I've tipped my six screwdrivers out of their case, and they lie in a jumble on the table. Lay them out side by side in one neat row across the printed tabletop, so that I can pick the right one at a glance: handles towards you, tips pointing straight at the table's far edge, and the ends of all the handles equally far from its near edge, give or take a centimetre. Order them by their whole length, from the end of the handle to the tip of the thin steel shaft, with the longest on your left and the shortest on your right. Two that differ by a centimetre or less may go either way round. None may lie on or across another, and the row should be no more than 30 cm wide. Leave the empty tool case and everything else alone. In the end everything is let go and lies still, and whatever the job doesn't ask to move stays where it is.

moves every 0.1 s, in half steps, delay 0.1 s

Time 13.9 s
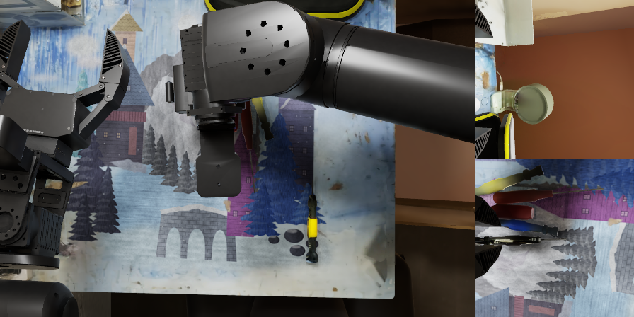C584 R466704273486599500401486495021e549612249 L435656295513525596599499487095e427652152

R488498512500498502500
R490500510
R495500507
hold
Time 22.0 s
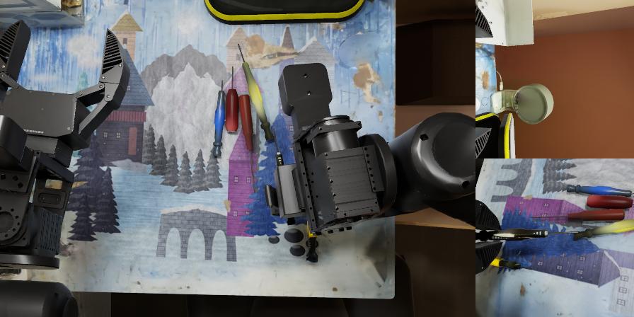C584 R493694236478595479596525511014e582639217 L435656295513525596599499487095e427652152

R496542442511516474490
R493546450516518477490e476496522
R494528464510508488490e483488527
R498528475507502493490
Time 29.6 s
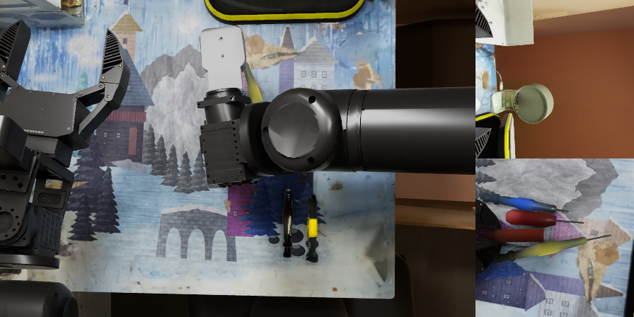C584 R480708258500600500599500511015e558615247 L435656295513525596599499487095e427652152

R499496504
R499496504
hold
hold
hold
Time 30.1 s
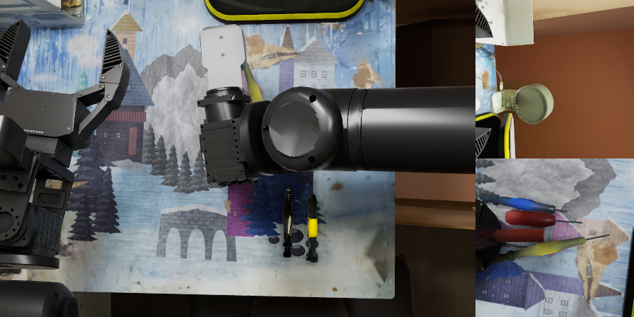C584 R480708258500600500599500510015e558614248 L435656295513525596599499487095e427652152

R500480500
R500462500
R496472501502452500490
R496490499502406500490
R503500509502392498490
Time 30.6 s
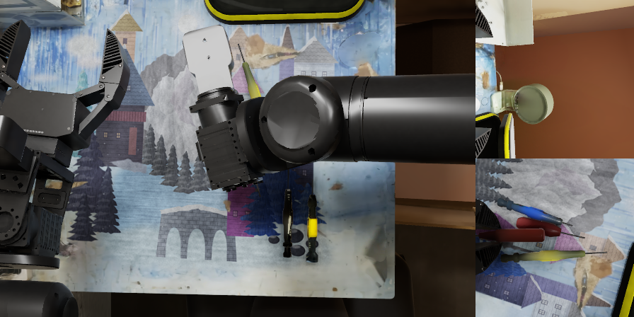C584 R479703257499600499594501534015e556610249 L435656295513525596599499487095e427652152

R506502511502392498490e435470509
R506500509503392496490e439484501
R500498502500394498490
R496496499500392500490
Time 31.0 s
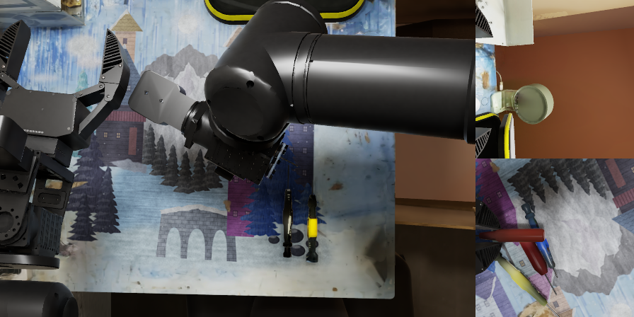C584 R480704258500600500540500592015e545602252 L435656295513525596599499487095e427652152

R498496500500386498490
R505498495501374496490e485424514
R511498494501362494490e498424514
R518498489501356492490e506430511
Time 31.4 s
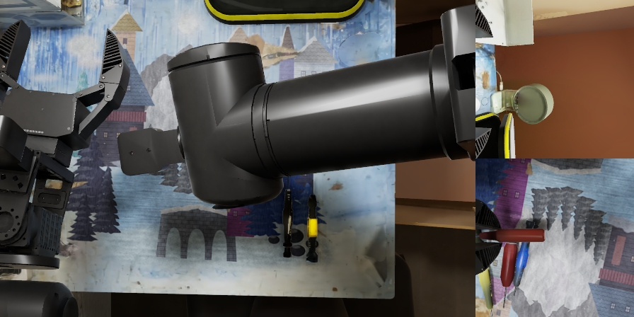C584 R477703260497600501475498597015e540593254 L435656295513525596599499487095e427652152

R523500484500352490490e509438508
R531502465500388490490e511460506
R537506454500430490490
R523504441499458496490
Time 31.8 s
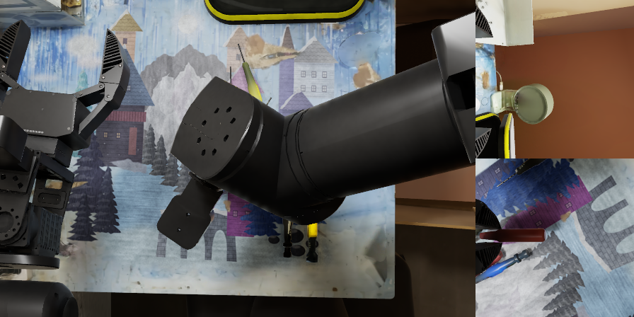C584 R479703256499600500413499550015e542584255 L435656295513525596599499487095e427652152

R513502439500464500490e516510501
R510502435498462500490e520522502
R511506429496466499490
R508510432498464500490
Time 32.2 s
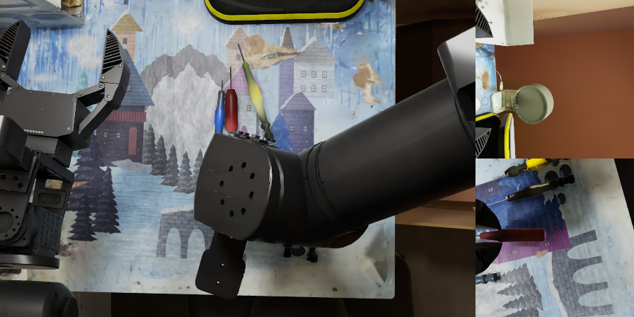C584 R481703246500600500404500527015e544584256 L435656295513525596599499487095e427652152

R512518435498462500490e500524498
R509512463500478498490e518536499
R507522473498490498490
R500530480498488502490
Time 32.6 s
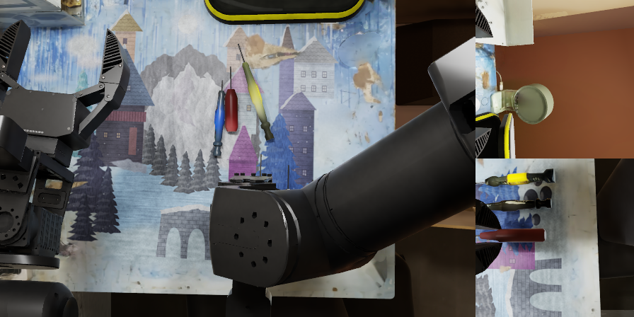C584 R483705234500600500400500504015e545588255 L435656295513525596599499487095e427652152

R502526486498492500490e515538495
R505520497e525546494
R499518496
R499512496500500500514
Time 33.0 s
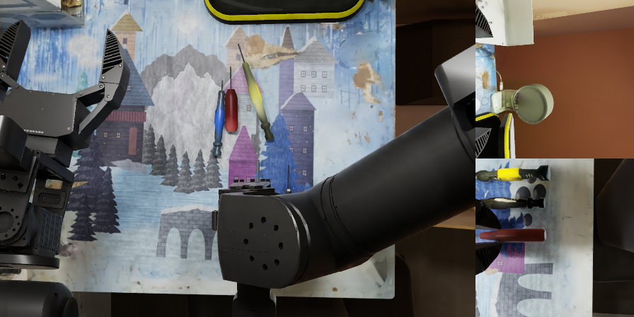C584 R483710232500600499400500500015e547595254 L435656295513525596599499487095e427652152

R500504498500500500509e507512497
R500502498500500500507e507510497
R501502496
hold
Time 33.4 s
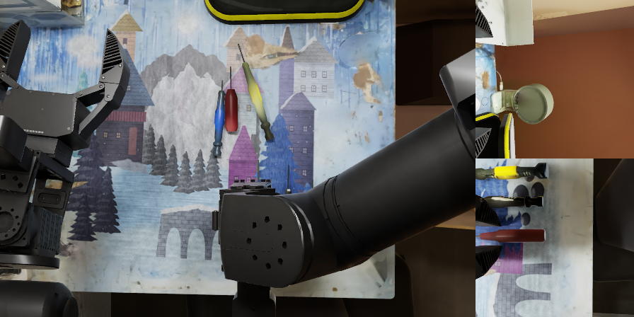C584 R483710232500600499400500500022e548597254 L435656295513525596599499487095e427652152

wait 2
R500492498
R500482500
R499468504e531506499
R501462506e537510498
